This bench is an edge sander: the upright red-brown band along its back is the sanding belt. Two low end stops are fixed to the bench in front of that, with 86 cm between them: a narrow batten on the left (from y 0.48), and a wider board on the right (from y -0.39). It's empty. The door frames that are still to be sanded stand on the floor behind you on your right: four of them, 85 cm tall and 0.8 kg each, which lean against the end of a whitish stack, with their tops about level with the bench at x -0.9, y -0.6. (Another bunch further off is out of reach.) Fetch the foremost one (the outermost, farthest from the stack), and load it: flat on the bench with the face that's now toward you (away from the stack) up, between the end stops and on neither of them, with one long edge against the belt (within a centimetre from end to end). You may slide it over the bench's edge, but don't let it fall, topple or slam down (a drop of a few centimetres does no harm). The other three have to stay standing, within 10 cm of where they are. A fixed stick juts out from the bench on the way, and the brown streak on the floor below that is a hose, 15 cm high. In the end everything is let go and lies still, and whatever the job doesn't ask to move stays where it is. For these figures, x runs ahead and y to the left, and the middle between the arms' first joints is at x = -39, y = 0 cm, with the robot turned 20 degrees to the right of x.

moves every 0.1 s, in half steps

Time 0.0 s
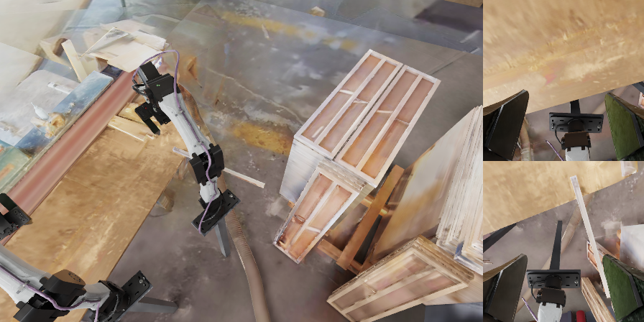C560 R433694399467589532569500572087 L337691303464587534568499573087

R514516522498508501500
R529532541497516502500
R528532539497516502500
R527534542496514505500
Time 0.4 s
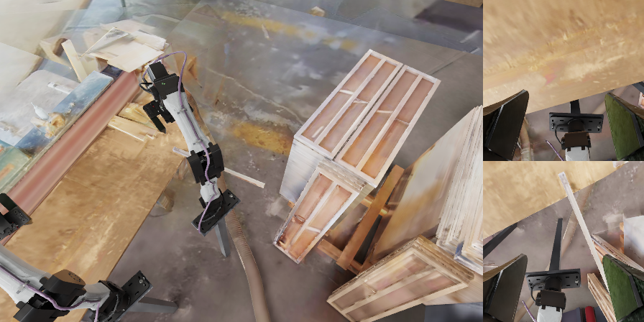C560 R438698404471590533576501565087 L337691303464587534568499573087

R528534546498512508500
R539546553495516508500
R525532539497510507500
R524532537500508507500
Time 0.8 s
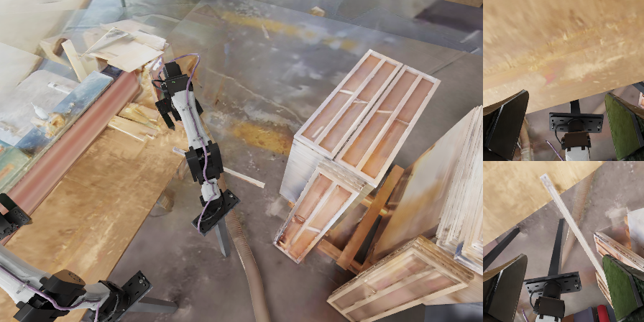C560 R445704411474590534582503557087 L337691303464587534568499573087

R531536540499510510500
R546550544497514509500
R533534536498510508500
R529534534501508509500
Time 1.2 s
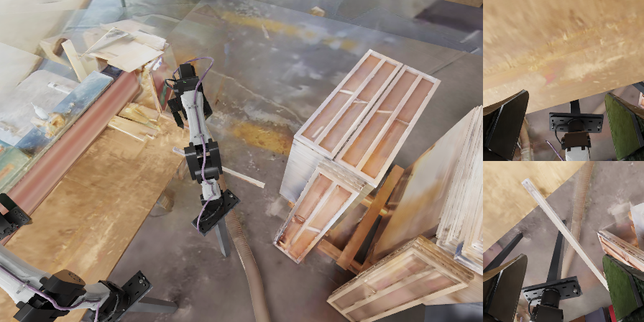C560 R452710416475590535588505548087 L337691303464587534568499573087

R535540535499510510500
R552550536498514511500
R538536530500510507500
R536538527501508509500
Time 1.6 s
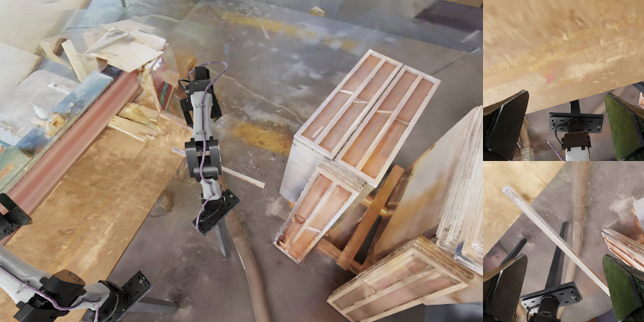C560 R461717421477590537592507539087 L337691303464587534568499573087

R542540528501510509500
R556550528500514512500
R541538523501510509500
R539538520503508508500
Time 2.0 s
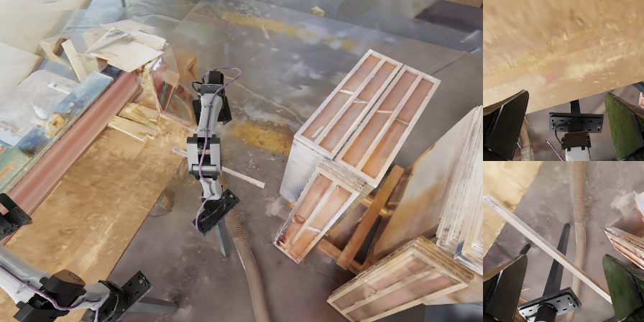C560 R470723424479590539595510529087 L337691303464587534568499573087

R544540519504508509500
R558548520502512511500
R547538517502510511500
R545536514504508509495
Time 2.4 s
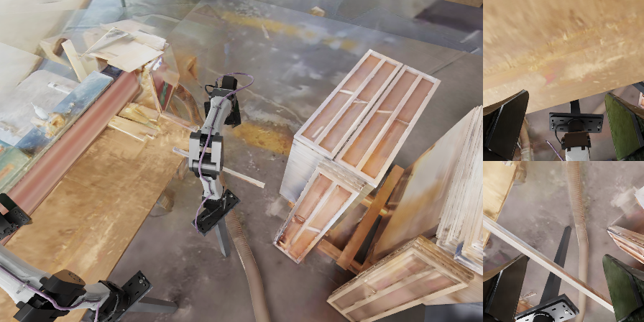C560 R480730426481589541597512520086 L337691303464587534568499573087

R548538512507508510495
R563546509507514510500
R546536508505510508500
R544534509507508507500
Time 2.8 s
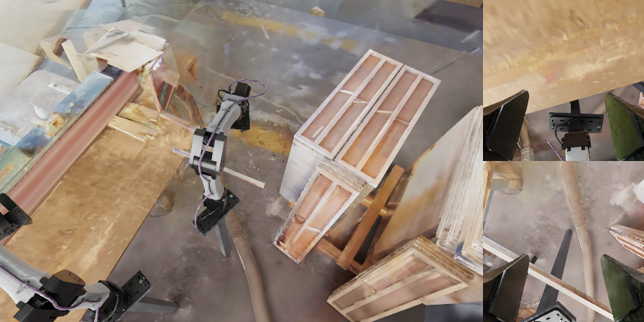C560 R490736426483588544599514510083 L337691303464587534568499573087

R550534508508508509500
R564542504508512509500
R550536503507510507500
R546534501509508506500
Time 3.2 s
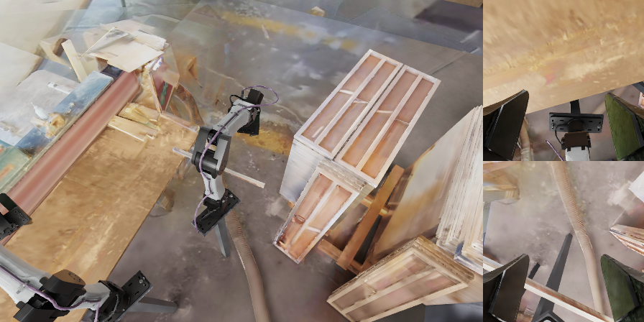C560 R500741425486587548599515501083 L337691303464587534568499573087

R552532502510508505500
R567536497512512507500
R552530500509510506500
R548528497510508505495
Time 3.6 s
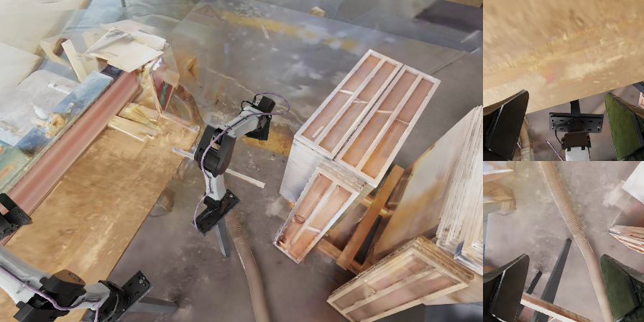C560 R511746424491585552598516492082 L337691303464587534568499573087

R553526497514508503495
R567532492514510503500
R553528494512508504500
R552524495513508501500
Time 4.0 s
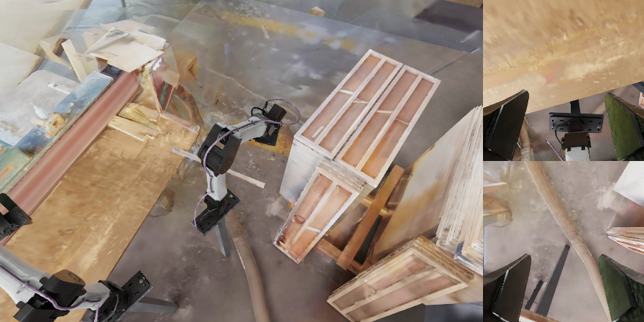C560 R521750422496583556597516483078 L337691303464587534568499573087

R555520493516508499500
R571522488518510498500
R557518492514508500500
R555514493515506497500
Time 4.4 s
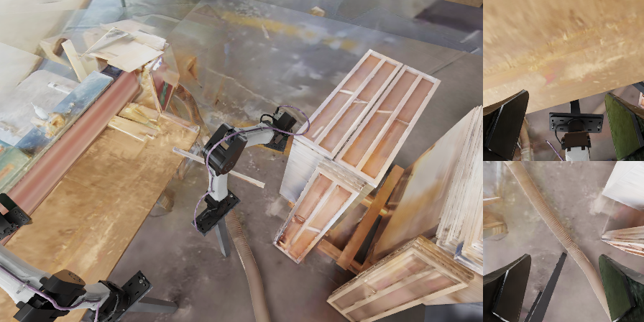C560 R533753418504580560596514475078 L337691303464587534568499573087

R558512491517506496500
R571512485517508494500
R556512487514506496500
R555512488515504493500
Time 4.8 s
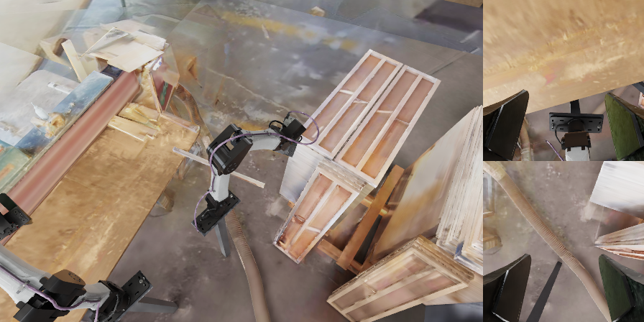C560 R544754415512576564594512468078 L337691303464587534568499573087

R558512486515504493500
R570514479516508492500
R556512483513506494500
R553512482513504494494
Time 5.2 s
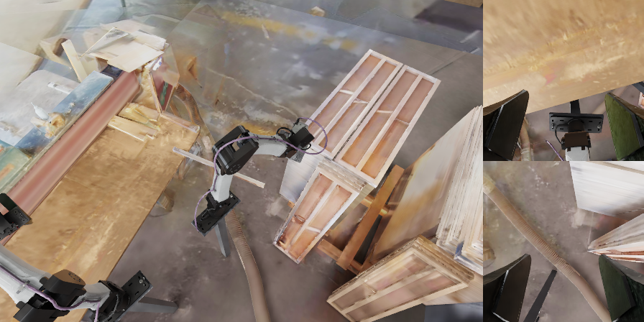C560 R554756410520572566592510461077 L337691303464587534568499573087

R556516480513504491494
R567522471513506491500
R554518477512504492500
R550520477512502492500
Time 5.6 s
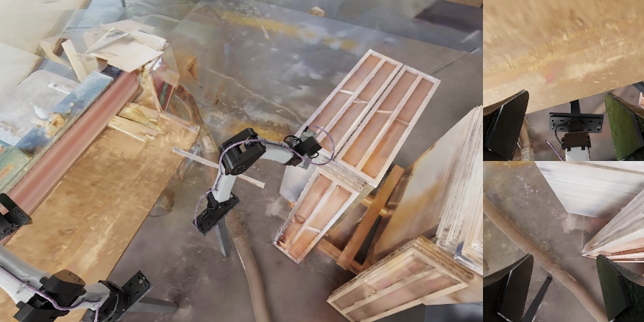C560 R563759405527570567589508455073 L337691303464587534568499573087

R551522476512502492500
R561530465512506492500
R548524471510504493500
R549522473509502492500
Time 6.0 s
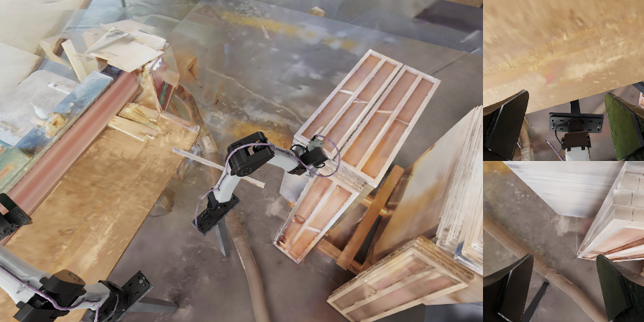C560 R571764398533568566586508449073 L337691303464587534568499573087

R551522472511502491500
R561530462511504491500
R551522472511502491500
R554516472510502489493
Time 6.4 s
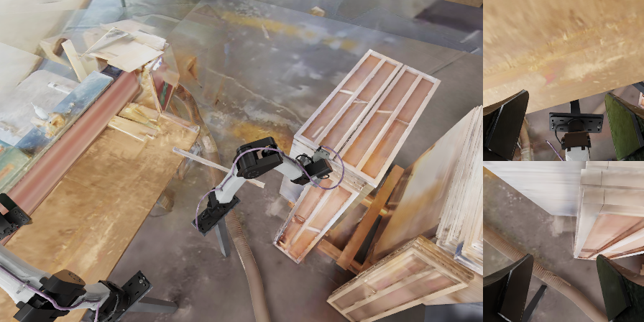C560 R577771390537567565583508444072 L337691303464587534568499573087

R559512474511502483493
R569520463511504483500
R556516468508502487500
R556518468508502487500
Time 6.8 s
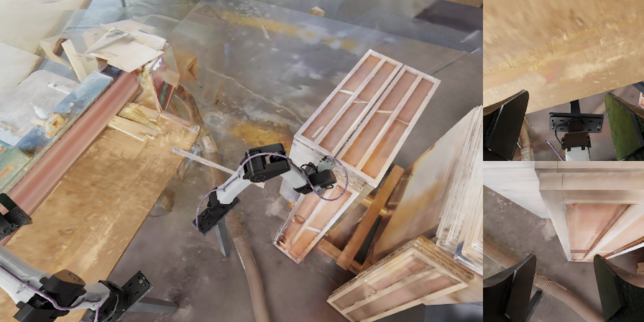C560 R584777383543565563579507439066 L337691303464587534568499573087

R557516470509500485500
R560520464508502483500
R552520466507502486500
R545512473507500486500
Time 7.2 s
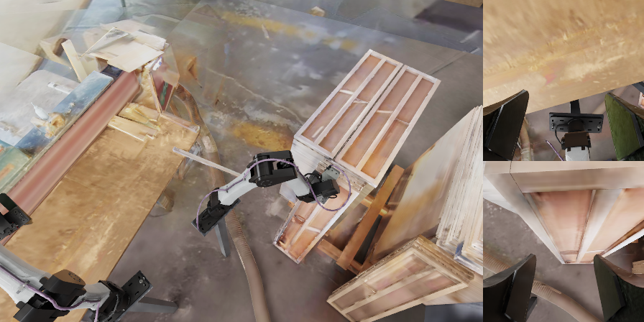C560 R590782376548563561576505435066 L337691303464587534568499573087

R542504484507496486500
R539502487507496486500
R535502487506496487500
R528502491507496488500
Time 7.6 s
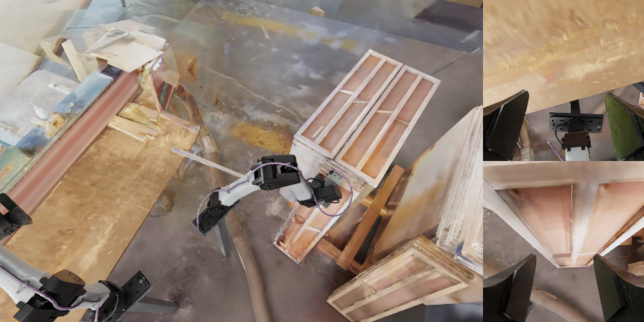C560 R594784373551560561575503434066 L337691303464587534568499573087

R526502493505496490500
R526500495505496490500
R524500494505496490500
R526500493506496491500
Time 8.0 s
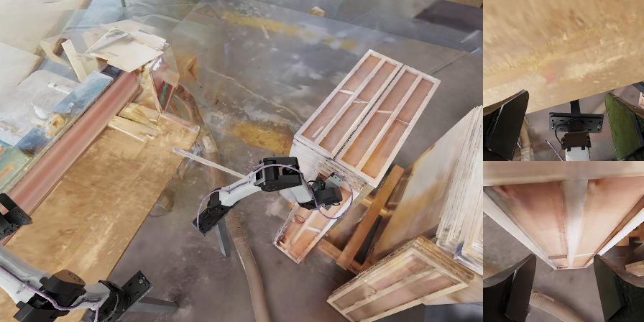C560 R595785371553559560574502433066 L337691303464587534568499573087

R523500495506494491500
R519496500505494492500
R515494505505492492500
R513494506506492494500
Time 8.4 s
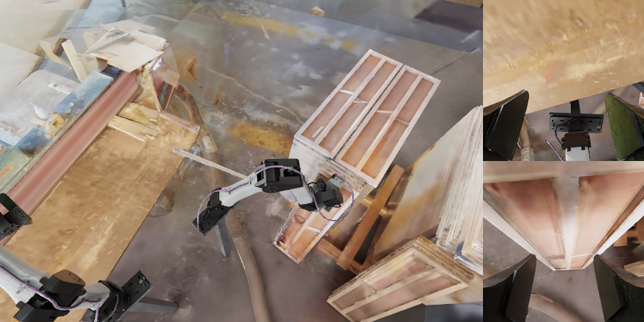C560 R597786370554559560574501433066 L337691303464587534568499573087

R513494506506494494500
R512496507504494495500
R508498505504494495500
R504498502
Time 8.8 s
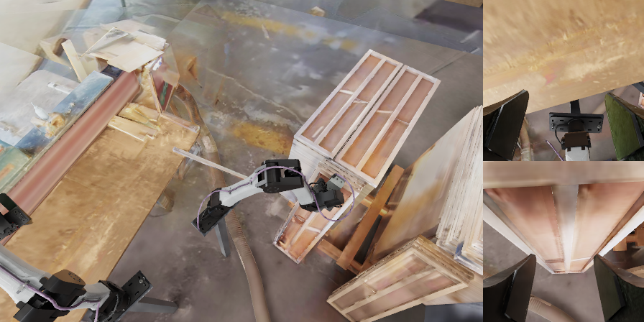C560 R598786370554557563576501435066 L337691303464587534568499573087

hold
hold
hold
hold
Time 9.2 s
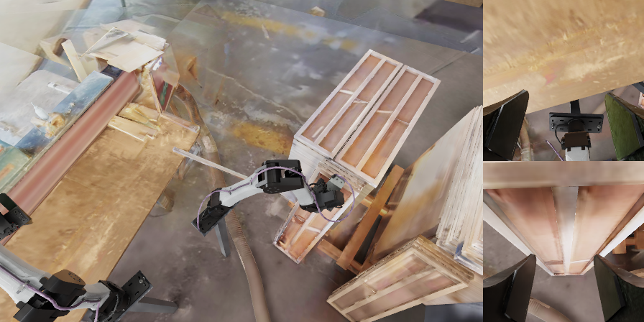C560 R598785370553556564576501435066 L337691303464587534568499573087

hold
R515516516498500501490
R531532533497500499490
R537540543497500499492
R531542547
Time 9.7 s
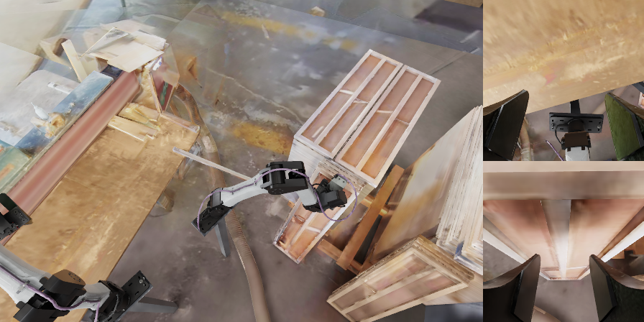C560 R603790374553555565578500437056 L337691303464587534568499573087

R522528538
R522514526496506501500
R520506516496508501500
R519506514497508502500
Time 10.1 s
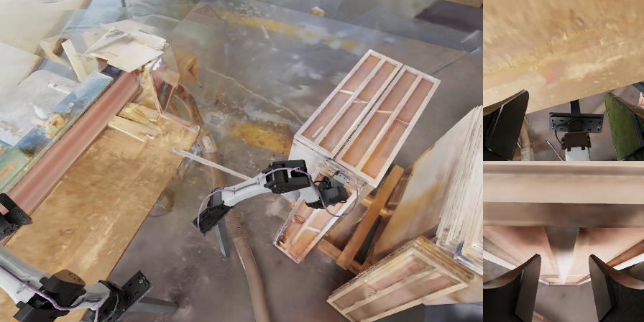C560 R606792378553554566579498438055 L337691303464587534568499573087

R514510515498508504500
R510514515496508505500
R505516516496508505500
R504514514496508505500
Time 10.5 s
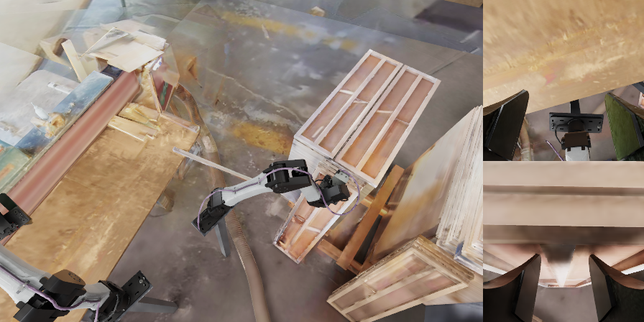C560 R608792380553554566579498438055 L337691303464587534568499573087

R505512511497508507493
R505510508496508505493
R503510508496506505488
R499510510497506507492
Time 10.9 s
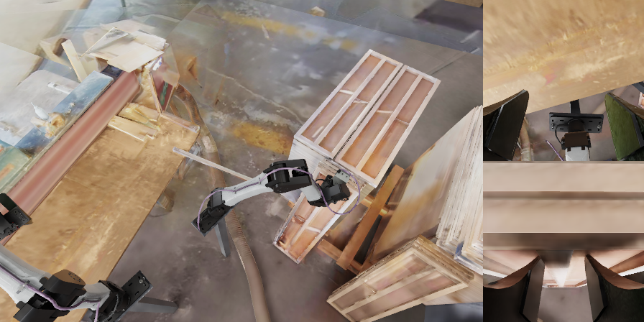C560 R609793380554554565578498437044 L337691303464587534568499573087

R499510510499504506495
R499508510498504504500
R499508510498504504500
R498508511498504504500
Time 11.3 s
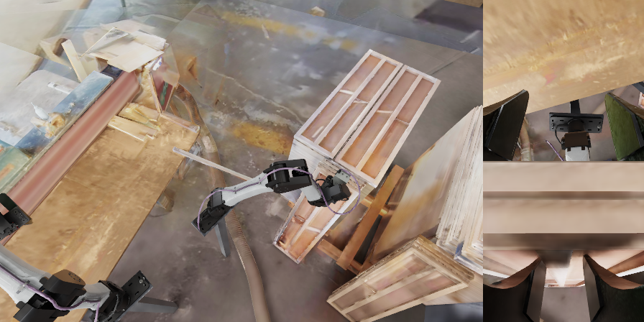C560 R609793380553554565578498437041 L337691303464587534568499573087

R497506507498504504483
R493506504498504504483
R497504502497504502466
R500502500497504499473
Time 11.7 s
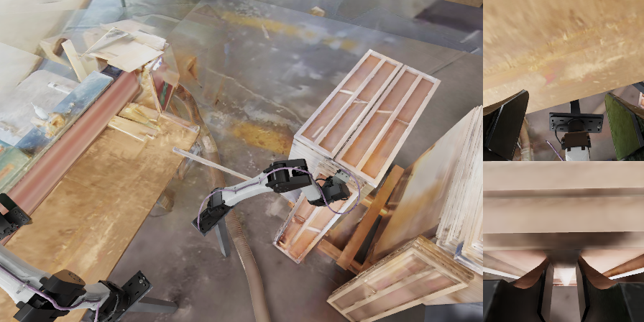C560 R608793381552555565578501437024 L337691303464587534568499573087

R502502499496504498477
R502502499496504498476
R503502498496504498476
R495498489496504498490
R485492481498504497490
R473484470498504494490
R461476458499504496490
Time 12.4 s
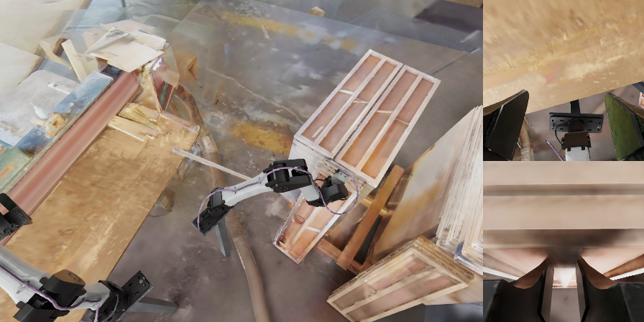C560 R607793381553553566578499437024 L337691303464587534568499573087

R447464456501504497490
R441454450502504499490
R435448459502502499490
R432444473503500498490
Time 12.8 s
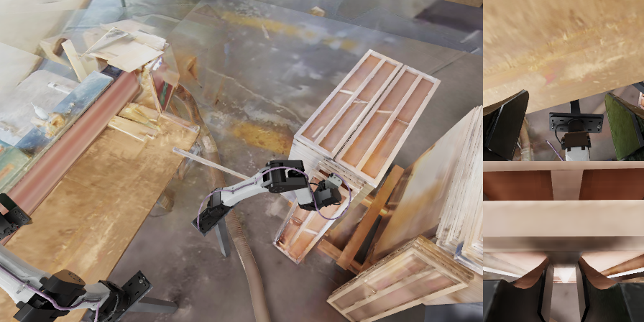C560 R599791375555553564576498436024 L337691303464587534568499573087

R431444497
R430444514508498497490
R435448528509500499490
R442450535509502499490
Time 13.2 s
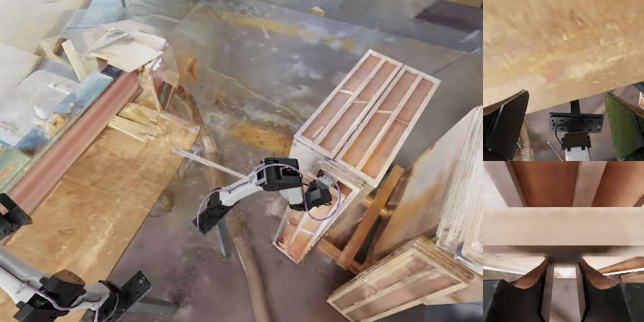C560 R589789374556553563577495436024 L337691303464587534568499573087

R455452537510502501490
R462454537511502502490
R467456531513504506490
R469456530513504506490
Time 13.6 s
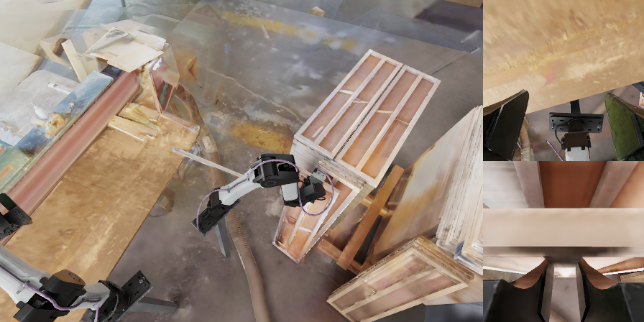C560 R585788378556554563578492438024 L337691303464587534568499573087

R471456528514504507490
R471458528516504506490
R472458527516504506490
R472458527516504506490
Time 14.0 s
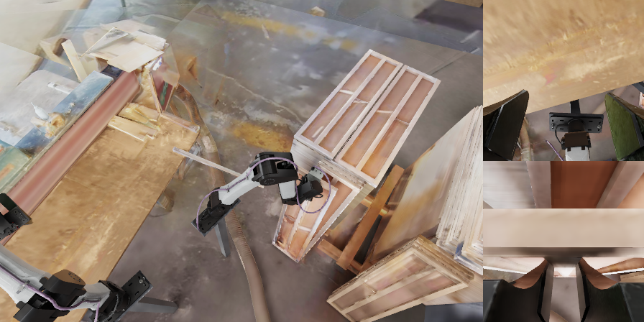C560 R583788380556554563578491438024 L337691303464587534568499573087

R472460530517504508490
R472460527517504508490
R476460522517504508490
R480460520518504510490
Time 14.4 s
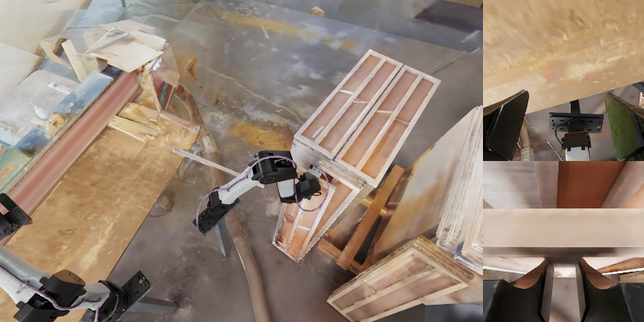C560 R582788381556554563578490438024 L337691303464587534568499573087

R480460518518504510490
R481460519518504510490
R481460519518504510490
R486460519517502508490
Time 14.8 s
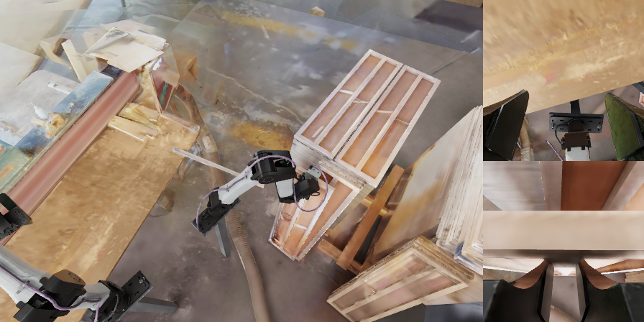C560 R578789382555556562577496436024 L337691303464587534568499573087

R495460518514500503490
R514454515511498491490
R529456508505498482490
R533464503501496480490
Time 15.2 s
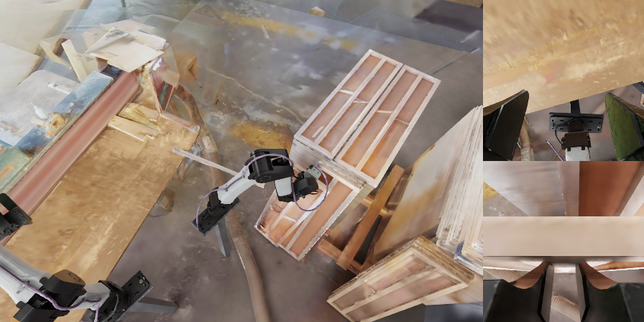C560 R575787384551556566576508435024 L337691303464587534568499573087

R534472497497496478490
R534474497496496479490
R532474498496496479490
R531474499496496479490
R529476500497498481490
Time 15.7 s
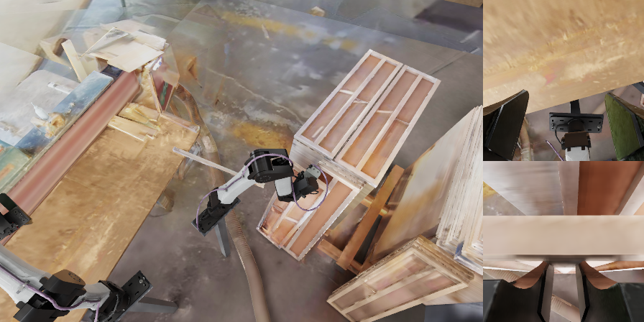C560 R575786384551555566577505436024 L337691303464587534568499573087

R526478500499500484490
R524482501500500488490
R522484500501502490490
R517486501500502493490
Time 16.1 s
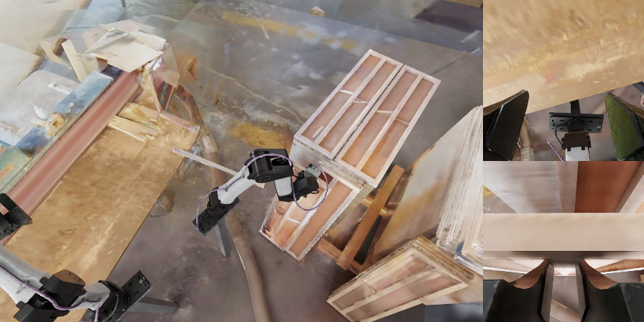C560 R576785384552554566578502437024 L337691303464587534568499573087

R516488502500502493490
R514488500500502493490
R513492498
R511492498
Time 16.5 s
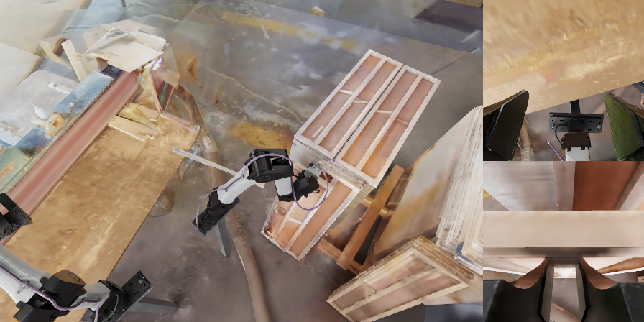C560 R578784384554552566577501437024 L337691303464587534568499573087

R506496498
hold
hold
hold
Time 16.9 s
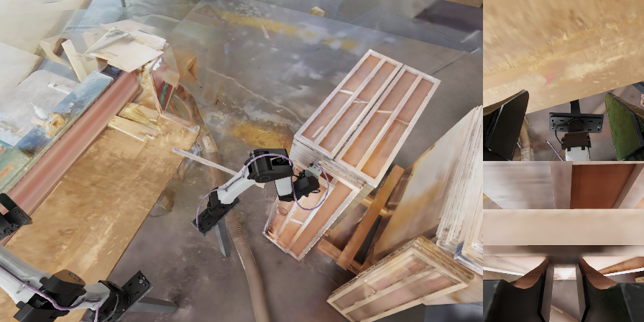C560 R579784384555551566577499436024 L337691303464587534568499573087

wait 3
R492512503501496502490
R488524508501492502490
R489538517499488503490
R491552527499486503490
R501560538498486504490
R504570547497486507490
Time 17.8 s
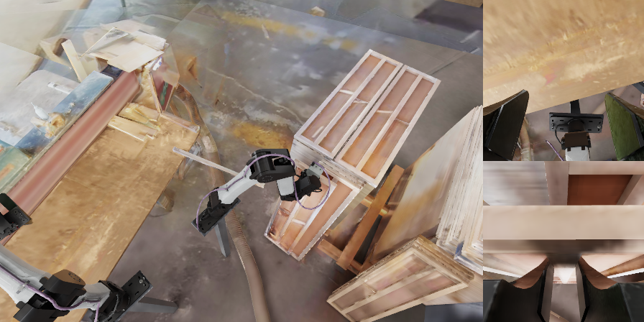C560 R582785387555550567578498438024 L337691303464587534568499573087

R502568551495488510490
R501564545493492512490
R495562537493494514490
R494564530491496515490
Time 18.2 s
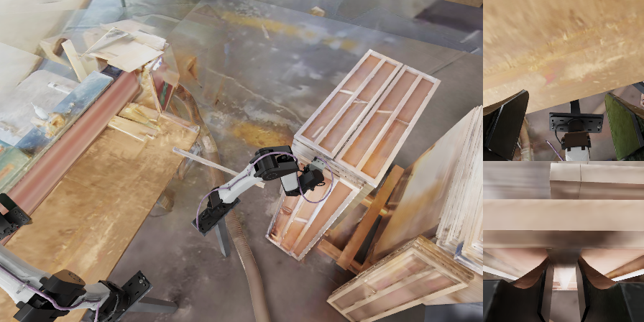C560 R586786394554550568580496440024 L337691303464587534568499573087

R489564524492496517490
R485566521492496517490
R478564514492496517519
R472564509492496517519
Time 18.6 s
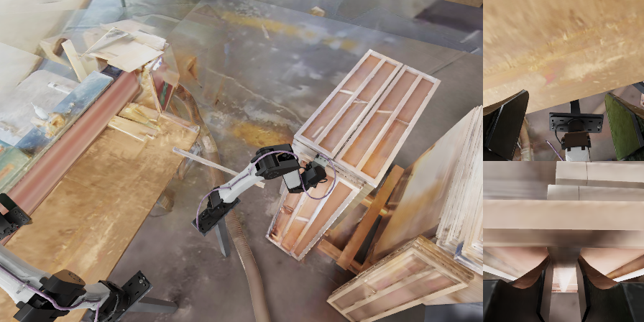C560 R590785397555549568580494440033 L337691303464587534568499573087

R469564504492496517516
R447586496490496528500
R449586495490498528500
R449586495490498528500
R436572479485502531508
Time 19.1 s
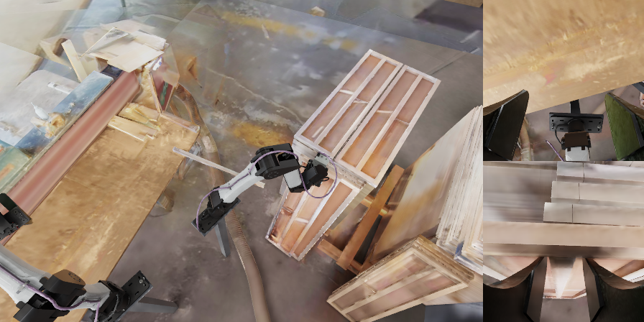C560 R592784397556547569580492440042 L337691303464587534568499573087

R424558464480508535508
R409544459475518538508
R392546458467530545500
R381558468464538552500
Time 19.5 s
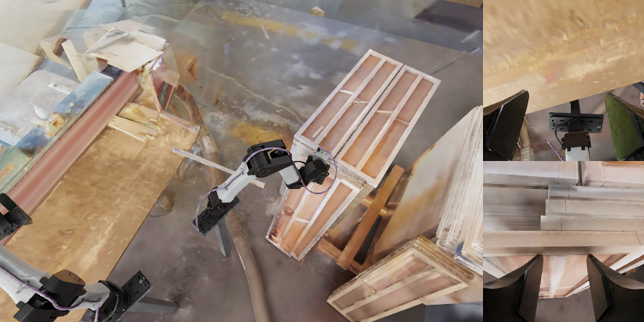C560 R592771396564544563575484435050 L337691303464587534568499573087

R384592473470532557500
R386640460471526566500
R386684438471522573500
R386696431471520576500
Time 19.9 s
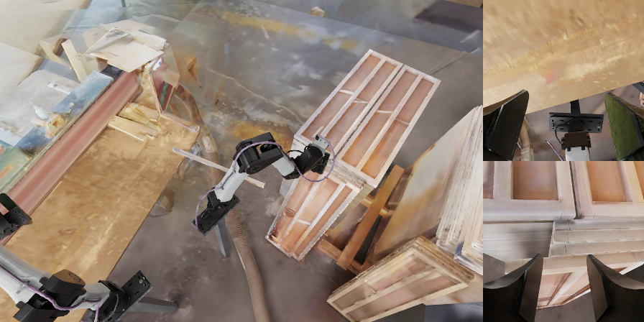C560 R592760401570540560570480432051 L337691303464587534568499573087

R384696435471516576500
R382694436471516576500
R388684442473512572500
R402662452475508564500
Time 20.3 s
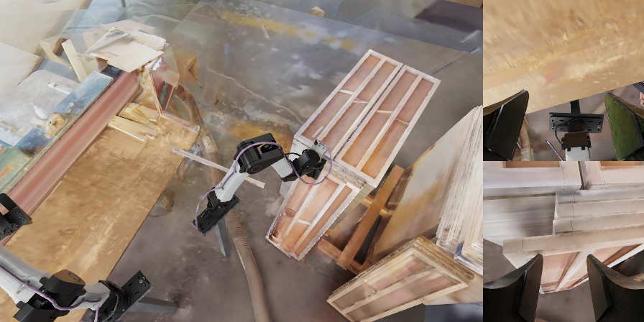C560 R586771397567550554568486428051 L337691303464587534568499573087

R417630463480504554500
R419578474477514546500
R419540486478528536500
R420514495476540530500
